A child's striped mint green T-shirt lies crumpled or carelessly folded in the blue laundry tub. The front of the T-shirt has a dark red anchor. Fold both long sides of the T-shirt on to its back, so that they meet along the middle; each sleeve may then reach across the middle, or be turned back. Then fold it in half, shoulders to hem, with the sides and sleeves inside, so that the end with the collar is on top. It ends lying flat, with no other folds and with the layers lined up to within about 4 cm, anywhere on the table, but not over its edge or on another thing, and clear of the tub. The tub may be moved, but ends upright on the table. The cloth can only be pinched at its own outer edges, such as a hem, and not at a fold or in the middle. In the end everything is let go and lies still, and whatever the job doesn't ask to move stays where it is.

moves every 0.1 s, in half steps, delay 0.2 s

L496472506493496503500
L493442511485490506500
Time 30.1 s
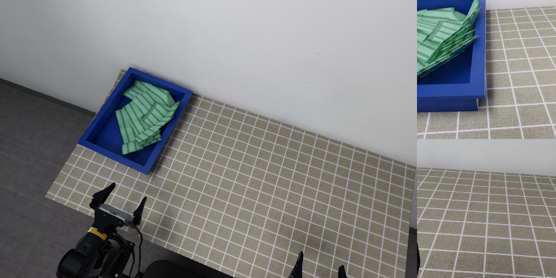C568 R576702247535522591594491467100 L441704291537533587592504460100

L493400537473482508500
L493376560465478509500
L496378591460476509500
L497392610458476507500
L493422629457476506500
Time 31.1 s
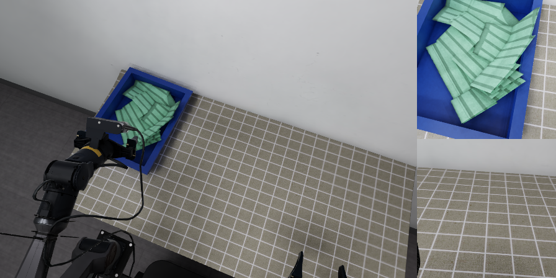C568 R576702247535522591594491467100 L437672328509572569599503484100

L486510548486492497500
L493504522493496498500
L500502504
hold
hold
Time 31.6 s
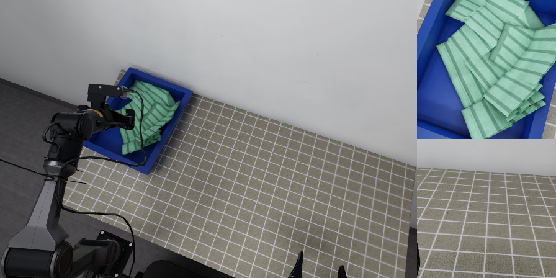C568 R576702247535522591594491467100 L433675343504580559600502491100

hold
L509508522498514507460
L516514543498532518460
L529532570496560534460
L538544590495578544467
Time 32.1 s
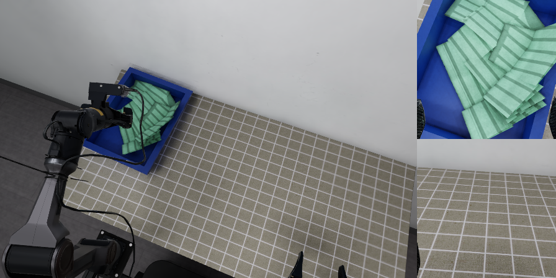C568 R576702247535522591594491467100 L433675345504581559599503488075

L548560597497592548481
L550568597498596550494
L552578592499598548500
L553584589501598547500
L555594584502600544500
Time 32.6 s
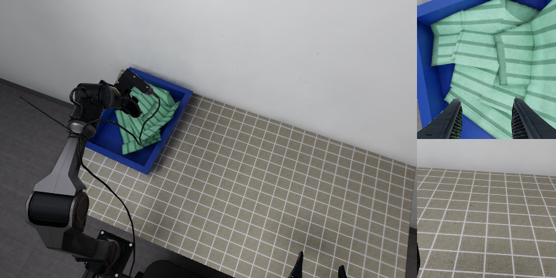C568 R576702247535522591594491467100 L441688362510586551572529437032

L556600579504600544500
L557608572505600541500
L557612566504600539500
L549594550503584531500
L539574535504566522500
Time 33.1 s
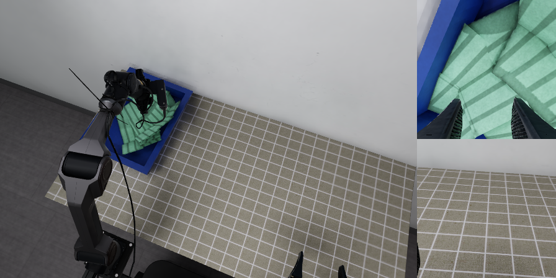C568 R576702247535522591594491467100 L449711378515590540503540408032

L525538516502538512500
L516512509504518505500
L510496505504508500500
L510492503
L508494503
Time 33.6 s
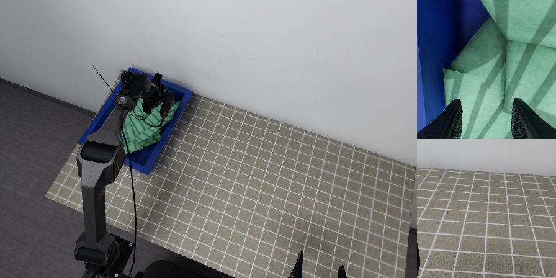C568 R576702247535522591594491467100 L453724382517592534467538414032

L507494502
L507494502
L506494500
L504496499
L502496499
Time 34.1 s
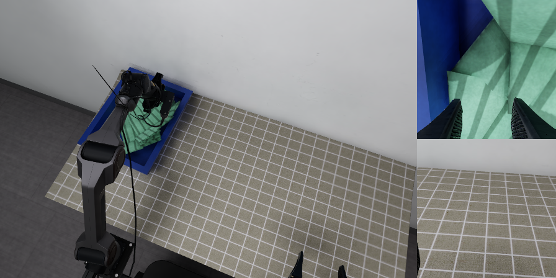C568 R576702247535522591594491467100 L454724383518592535466539415032

hold
hold
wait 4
L496536495483498506492
L492572490466494513492
L491582486466494513500
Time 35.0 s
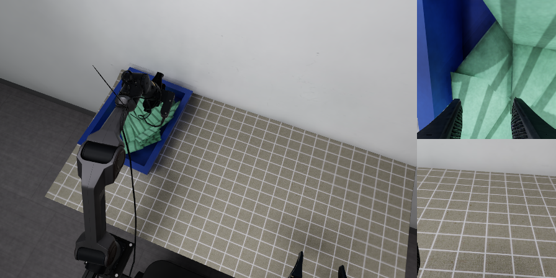C568 R576702247535522591594491467100 L454723383518592536466540415030

L488580481473496513500
L489558489486498508500
L493538498495498504500
L494522500
L494516500
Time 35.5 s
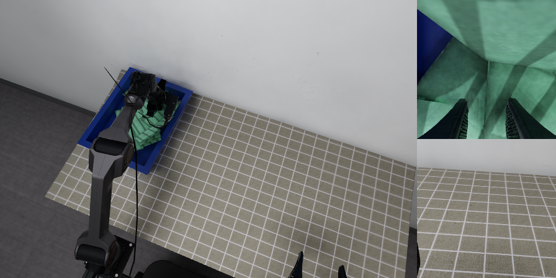C568 R576702247535522591594491467100 L454735381513597521465524409025

L493518498
L494518496
L494516496
L494516496
L494514496
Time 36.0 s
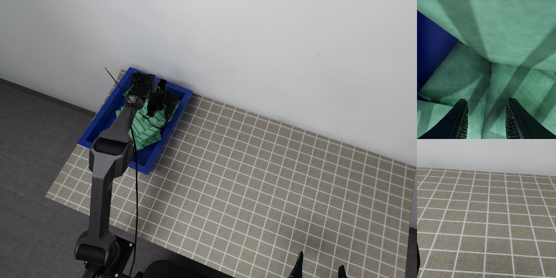C568 R576702247535522591594491467100 L454736382513597522466525409025

L495512498
L495510498
L497510497
L499510496
L499508496
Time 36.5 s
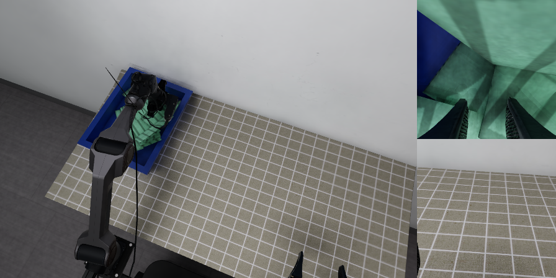C568 R576702247535522591594491467100 L454736382512597521466524409025

L499504496498500501495
L499498496498500501495
L499498498498500501494
L499496498498500501494
L500496500500500500494
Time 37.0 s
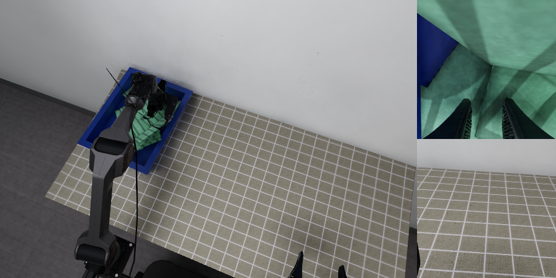C568 R576702247535522591594491467100 L454737382512597521466524409019

L500496500500500500494
L500496500500500500495
L502496499500500500495
L502496499500500500507
L500496500
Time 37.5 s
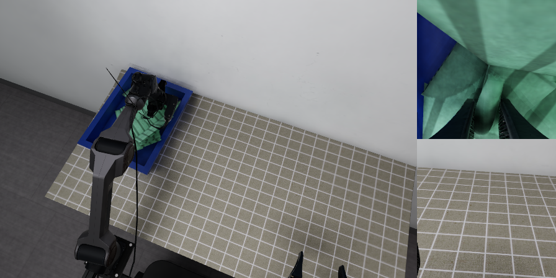C568 R576702247535522591594491467100 L454737382512597521466524409015

L500496500
L500496500
hold
hold
hold
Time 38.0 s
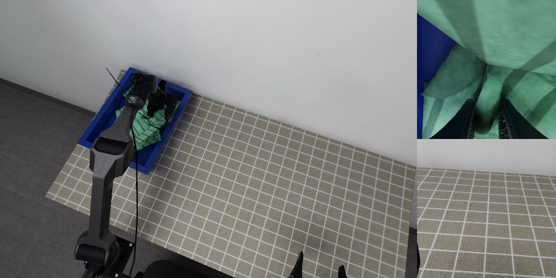C568 R576702247535522591594491467100 L453737382511597521466524409015

hold
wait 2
R500500500500500500460 L501472497504496499490
R500500500500500500460 L503446497507490497490
R500500500500500500460 L506406493516484496489
R500500500500500500473 L511370494524478495489
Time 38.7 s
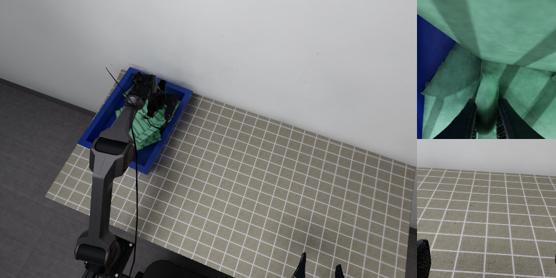C568 R576702247535522591594491467075 L453736381511597521467524409012

R500500500500500500486 L518334497534472489489
L523312500542468486490
L525304497546466480490
L527300492546464476490
L528304483547464472490
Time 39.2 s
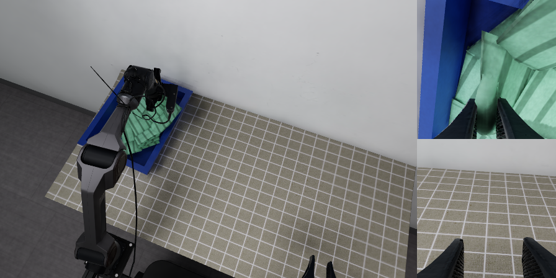C568 R576702247535522591594491467039 L456710379510592537485539409012

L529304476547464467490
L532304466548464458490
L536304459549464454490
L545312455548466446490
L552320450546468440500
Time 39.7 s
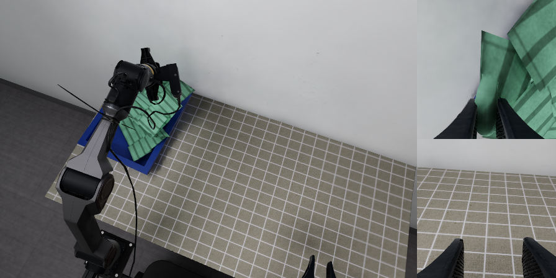C568 R576702247535522591594491467039 L462673374512575565517563424006

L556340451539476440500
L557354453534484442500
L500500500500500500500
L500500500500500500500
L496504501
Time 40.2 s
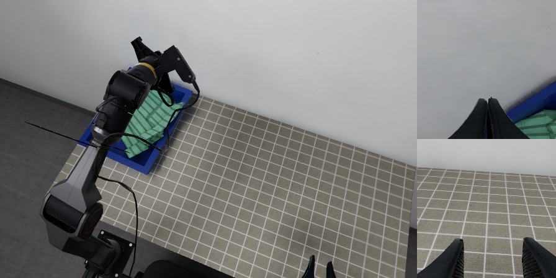C568 R576702247535522591594491467039 L473644366520552583552566446000

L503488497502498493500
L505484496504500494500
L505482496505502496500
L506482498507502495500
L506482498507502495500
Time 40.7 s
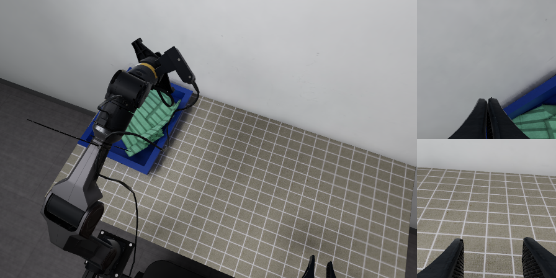C568 R576702247535522591594491467039 L472646366518555581551566444000

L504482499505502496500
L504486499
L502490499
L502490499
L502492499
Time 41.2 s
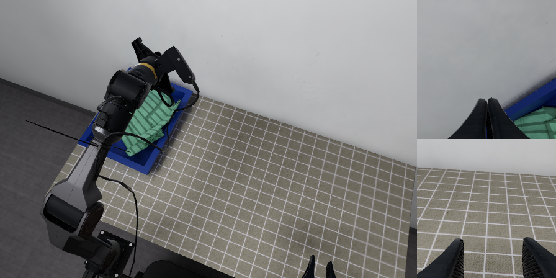C568 R576702247535522591594491467039 L472645366519554582551566445000

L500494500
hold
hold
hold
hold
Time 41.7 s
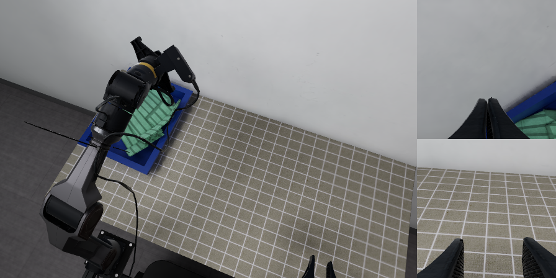C568 R576702247535522591594491467039 L472644366520553582552566445000

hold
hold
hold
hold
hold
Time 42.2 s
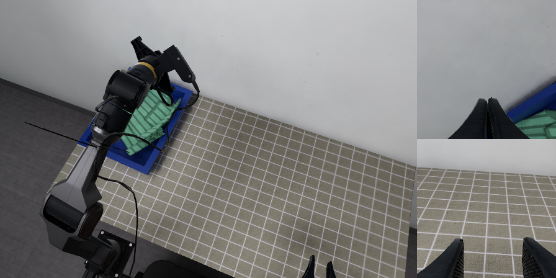C568 R576702247535522591594491467039 L472644366520553582551566445000

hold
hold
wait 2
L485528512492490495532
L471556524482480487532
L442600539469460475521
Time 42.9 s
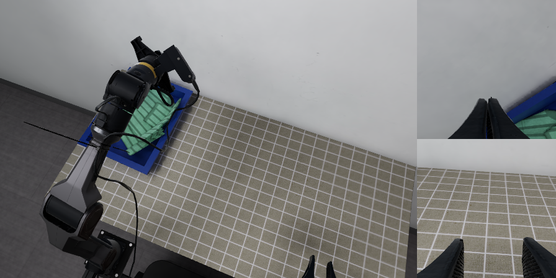C568 R576702247535522591594491467039 L472644366520553583552566445005

L420642549456448469500
L406668546449438466500
L400672536448434464500
L397668522450430463500
L394664513452426463500
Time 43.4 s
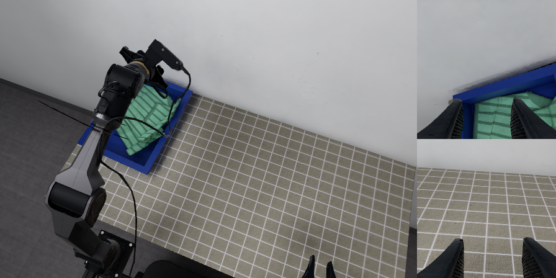C568 R576702247535522591594491467039 L459663375507567574577543453031

L390662499452422465500
L389662489452420465500
L389660473453418466500
L390658463454416468500
L393654449454412468500
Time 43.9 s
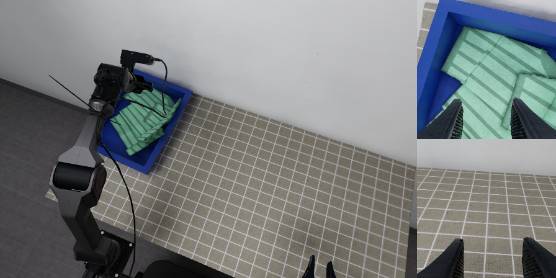C568 R576702247535522591594491467039 L437693379494586550599511493031

L396652439454408470500
L418624441461424476500
L440596448468440482500
L469556463479466491500
L488532475487482494500
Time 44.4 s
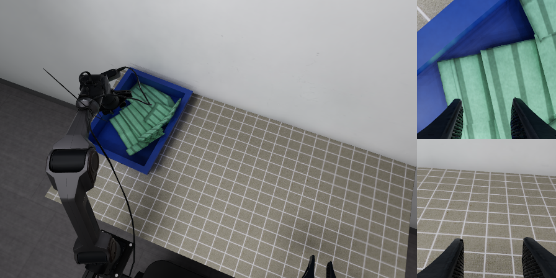C568 R576702247535522591594491467039 L415720372491597521588497548031

L497520482490494497500
L501516485491496499500
L498516484491498499500
L498516484491498499500
L498514488494498500500
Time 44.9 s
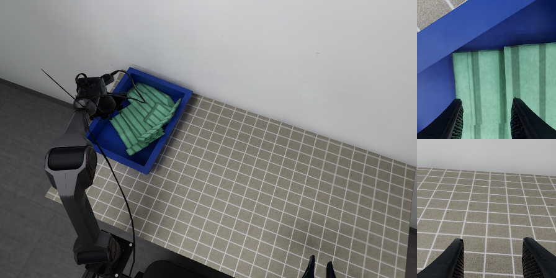C568 R576702247535522591594491467039 L412723370493598516582497557031

L498510490
L498506494
hold
hold
hold
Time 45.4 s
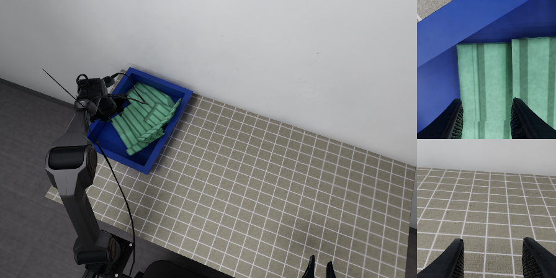C568 R576702247535522591594491467039 L412725369493599513581498558031

L488514496493498509500
L479530491487496518500
L476544492484496521500
L478550493486498520500
L490552502494500513500
L496552506499502509500
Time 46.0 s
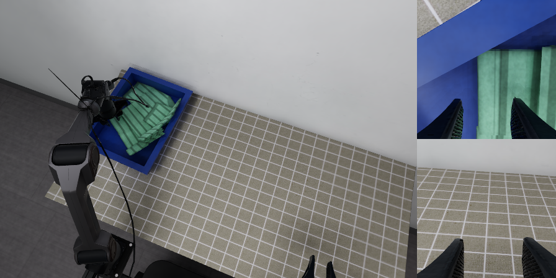C568 R576702247535522591594491467039 L408732367485599505579509560031

L501540508
L504528509
L504524509
L504524509
L504524509
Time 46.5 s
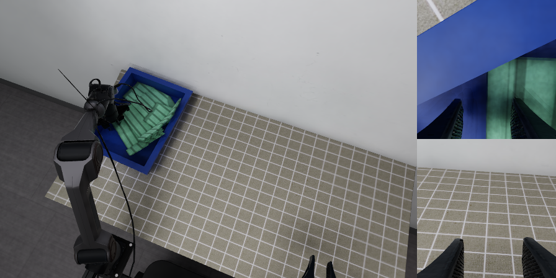C568 R576702247535522591594491467039 L407738366481598501578515560031

L504524509
L504524509
L504524509
L504524509
L504524509
L504524509504502500469
L504524509504502500469
L498522501500502500484
L498522501500500500490
L498522501500500500490
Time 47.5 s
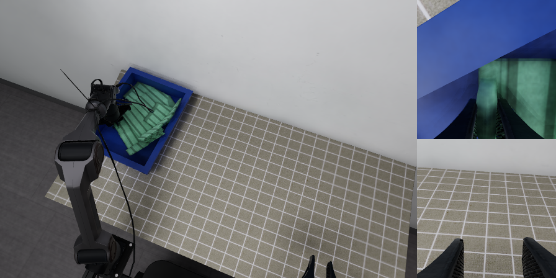C568 R576702247535522591594491467039 L408738367480598504579514560011

L498522501500500500490
L498522501
L498522501
L498522501
L498522501
L498522501
L498522501
L498522501
L498522501
L500504500501504502490
L504486499506508504490
L507456495509516507490
L512426493513522512490
L518402502520526514490
L522392507523530515490
L523390510525532514490
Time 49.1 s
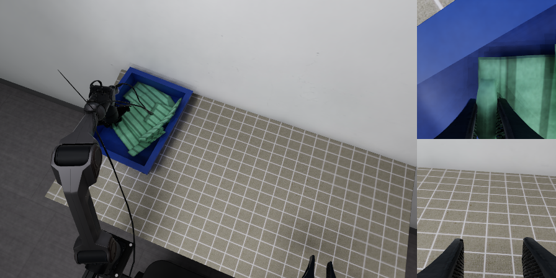C568 R576702247535522591594491467039 L408732364477597507581515556011

L524390512525532516490
L526380513530534517490
L529372515533536520490
L531366514536536521490
L532364511536536521490
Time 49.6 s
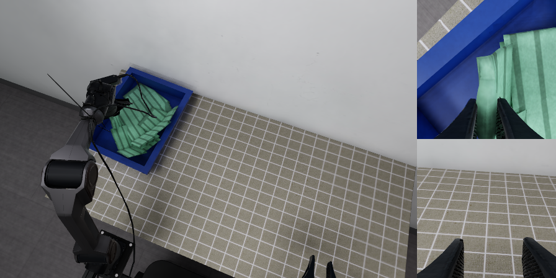C568 R576702247535522591594491467039 L413710365472592527589515542011

L532364505536534521490
L534362500538534520490
L535362495538534522490
L538362492538534522490
L540362487537536524490
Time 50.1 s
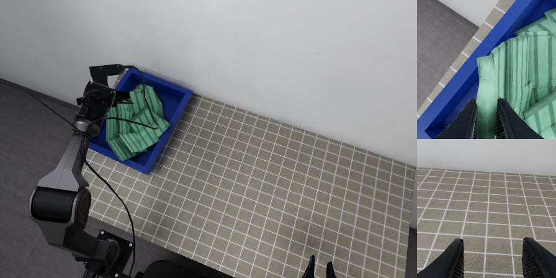C568 R576702247535522591594491467039 L419684364469579552595520526011

L543362484538538526490
L554366484537542531490
L563370485539546535490
L586386495535552542490
L605398505533556547490
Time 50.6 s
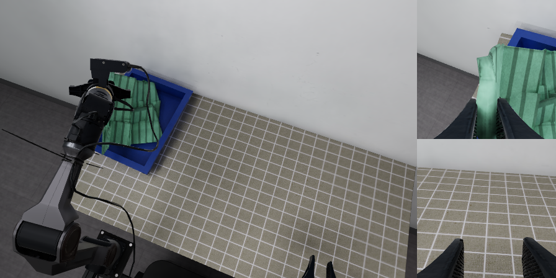C568 R576702247535522591594491467039 L428659359473560575595532509011

L616398507534554545490
L618390507536550540490
L615376499540546532490
L614372491542544527490
R480478516509490512500 L612374485541542523490
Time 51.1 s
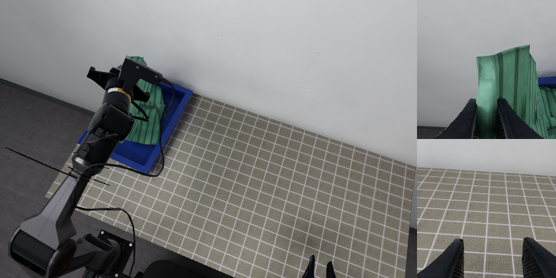C568 R576702247535522591594491467039 L448643358488539591580558486011

R461458532518482525500 L612376479541540519490
R436418556530470551500 L609376472541536517490
R420384575541466570500 L609378465542536514490
R420370594542472589500 L606378458542534514490
R426372605539482598500 L604380452541534512490
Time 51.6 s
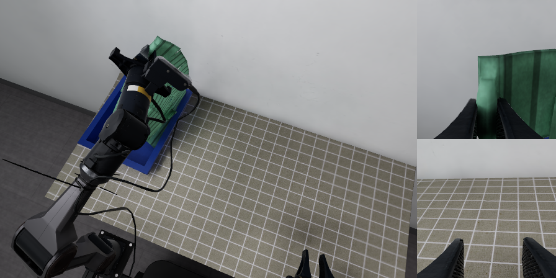C568 R568697253519520596597510479039 L469623354509516598566573482011

R433402611529496594500 L603382444540532510490
R458444582516508565500 L569414457530522506490
R464470591507522564500 L568416453530522506490
R467496577501526549500 L555430460525518503490
R461506566504526539500 L550436464523516504490
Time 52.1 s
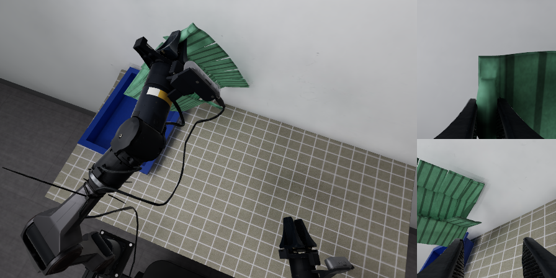C568 R553679273501506600573568495039 L488605346527496596558581487011

R479506536503518520500 L531452473518512502490
R493500515504510509500 L517466483511508500490
R498494505 L508474488508506499490
R497494503 L507476489508504499490
R497494503 L507478489507504497490
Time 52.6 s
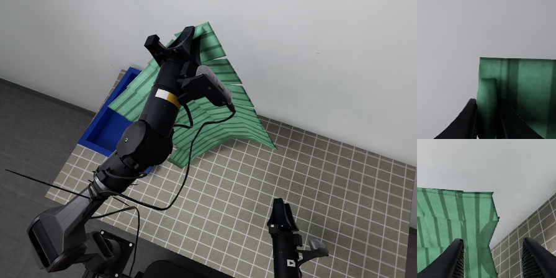C568 R548682282512508599557581486039 L494599342533490594555583490011

R497496503 L507478489507504497490
R497496503 L507480489506504498490
R499498503 L503486492
L500492496
hold
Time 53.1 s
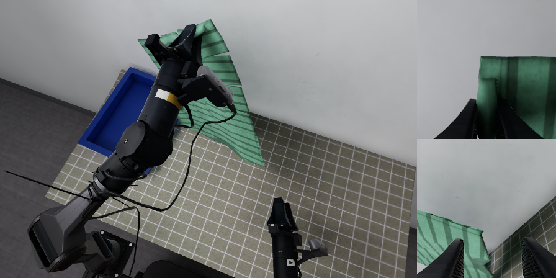C568 R548681282513508599557581486039 L495597341534487593555583491011

hold
hold
hold
hold
hold
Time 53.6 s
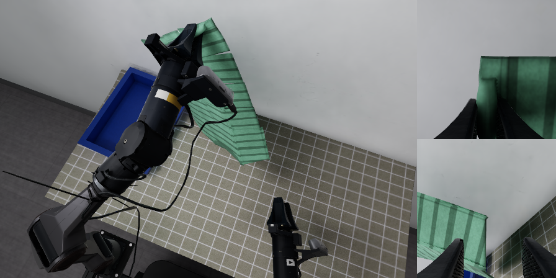C568 R548681282513508599557581486039 L495597341535487593555583491011

hold
hold
hold
hold
hold
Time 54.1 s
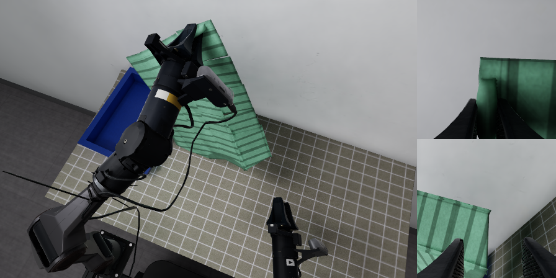C568 R548681282513508599557581487039 L495597341535487593555583491011

hold
hold
hold
hold
hold
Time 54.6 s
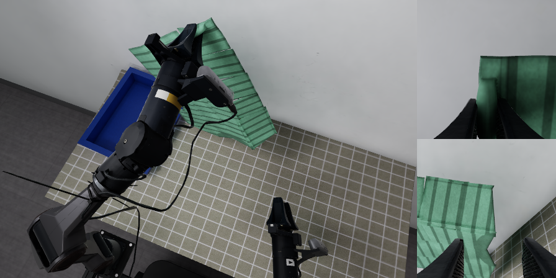C568 R548681282513508599557581487039 L495597341535487593555583491011

hold
hold
hold
hold
hold
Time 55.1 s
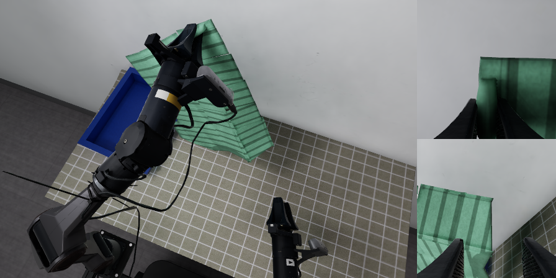C568 R548681282513508599557581487039 L495597341535487593555583491011

hold
hold
hold
hold
hold
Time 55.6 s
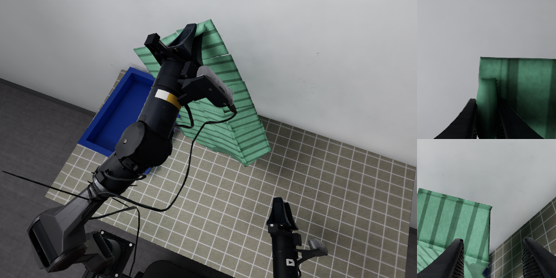C568 R548681282513508599557581487039 L495597341535487593555583491011

hold
hold
hold
hold
hold
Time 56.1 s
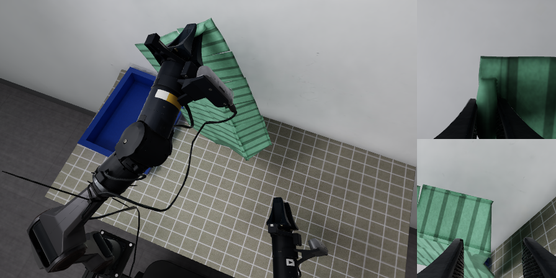C568 R548681282513508599557581487039 L495597341535487593555583491011

hold
hold
hold
hold
hold
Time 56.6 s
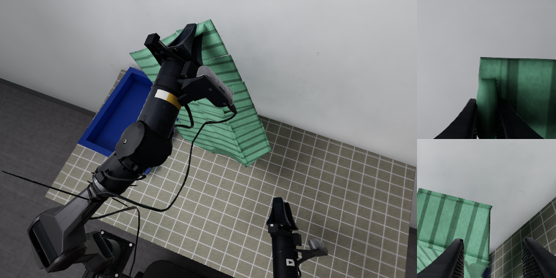C568 R548681282513508599557581487039 L495596341535486593555583491011

hold
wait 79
R484498521496496501500
R469498542493492503500
R456502575485486506500
R451508596481480507500
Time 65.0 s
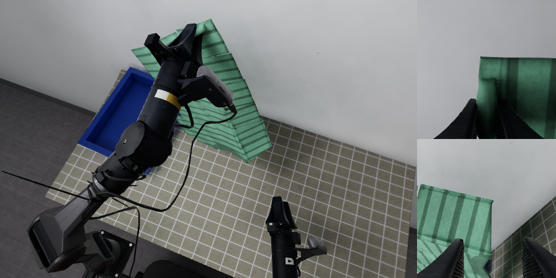C568 R546681284512509599557581486039 L495596341535486593555583491011

R461520611474480505500
R473528615471480502500
R492534597472486500500
R504534580474490499500
R504528562483496500500
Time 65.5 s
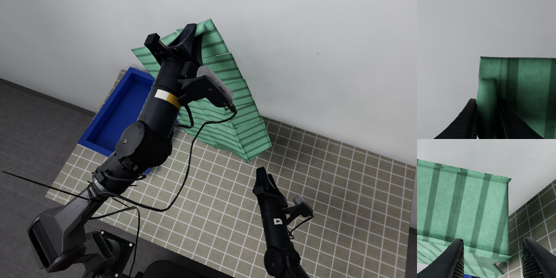C568 R538685305499524597556580480039 L495596341535486593555583491011

R500522551492498501500
R497514542
R498510535
R501504530
R503500525
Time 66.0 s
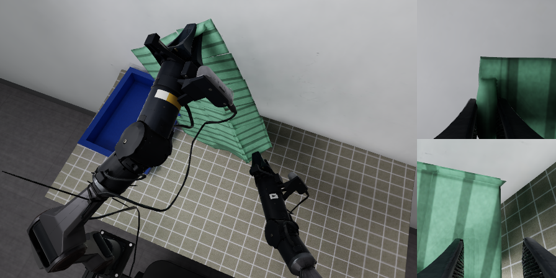C568 R537692317495534594557578475039 L495596341535486593555583491011

R504494516
R506490511
R508488505
R508488505
R508490503
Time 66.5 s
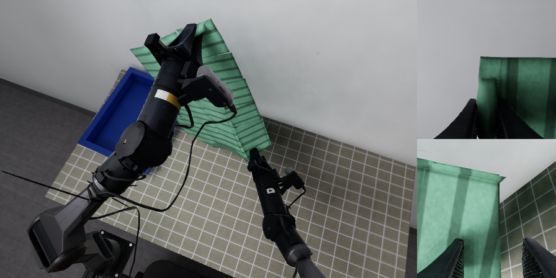C568 R536694320495535594558578474039 L495596341535486593555583491011

R508490503
R506490504
R505490502
R503492501
R503496501
